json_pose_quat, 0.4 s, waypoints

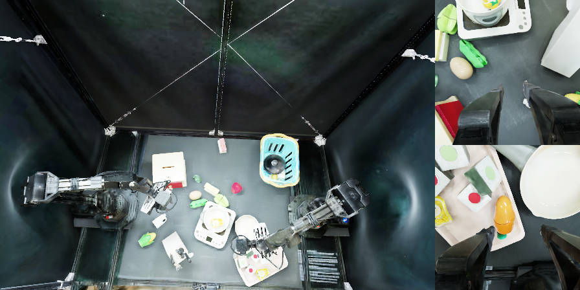R -135 -208 90, 10 -1 -100, 99 14 9, 54. L -6 195 156, -25 -56 -79, -91 42 -1, 24. Camera -232 29 1236, 44 -3 -90, 3 -100 5
{"right": {"position": [-0.135, -0.208, 0.090], "rotation": [0.040, 0.656, 0.753, 0.027], "gripper": 0.054}, "left": {"position": [-0.006, 0.195, 0.156], "rotation": [0.271, 0.509, -0.797, 0.178], "gripper": 0.024}}

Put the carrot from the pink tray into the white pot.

{"right": {"position": [-0.147, -0.233, 0.073], "rotation": [0.052, 0.657, 0.750, 0.046], "gripper": 0.055}, "left": {"position": [-0.006, 0.196, 0.156]}}
